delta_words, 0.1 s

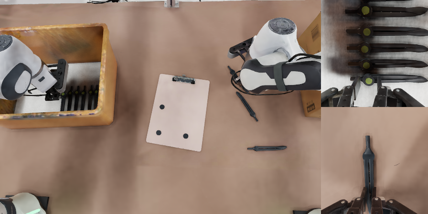R 298 839 395, 0 100 0, 89 0 46, 12. L -472 824 361, 0 100 -1, 2 -1 -100, 33. Camera 853, -5 94 33, 100 6 0

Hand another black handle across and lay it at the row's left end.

R up 10 near 2 tipaway 0 close 12 L up 9 away 1 close 1
